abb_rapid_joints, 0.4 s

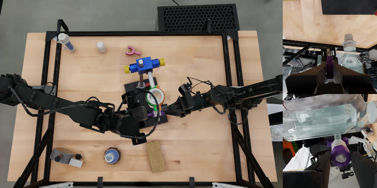R joints 7 75 19 57 -8 98, -68 -87 230, -25 97 0, -11 -3 -99, 25. L joints -16 102 86 -28 -23 -21, -84 -26 230, 18 -74 -65, 97 24 -1, 9. Camera -160 -3 949, 21 1 -98, 0 -100 -1
T_ROB_R: MoveAbsJ [7.5,74.9,19.0,57.0,-7.9,97.7], vmax, fine, tool0;
T_ROB_R: g_MoveTo 25.2;
T_ROB_L: MoveAbsJ [-16.4,102.4,85.9,-27.7,-22.9,-21.3], vmax, fine, tool0;
T_ROB_L: g_MoveTo 9.4;

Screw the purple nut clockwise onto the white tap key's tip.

T_ROB_R: MoveAbsJ [6.6,75.1,18.8,56.9,-9.5,144.1], vmax, fine, tool0;
T_ROB_R: g_MoveTo 0.0;
T_ROB_L: MoveAbsJ [-16.1,102.7,86.1,-27.9,-22.9,-20.9], vmax, fine, tool0;
T_ROB_L: g_MoveTo 0.0;
